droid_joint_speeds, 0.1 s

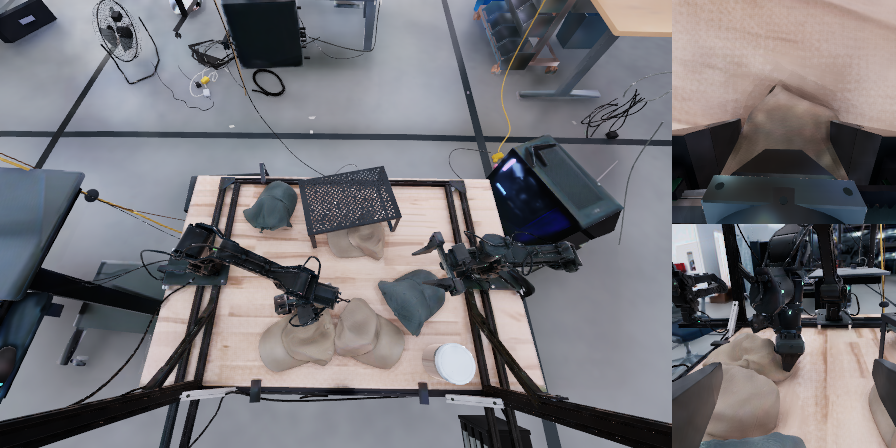R joints 4 -1 0 -1 -7 3, -40 -222 191, -20 98 0, 98 20 -5, 80. L joints -16 114 74 -48 8 59, -121 117 23, -12 -1 -99, 26 -97 -3, 80. Camera -256 19 927, 43 1 -90, 1 -100 0

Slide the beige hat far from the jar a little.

[0.00, 0.00, 0.00, 0.00, 0.00, 0.00, 0.00, 0.03, -0.09, 0.17, -0.26, 0.01, 0.08, 0.00]
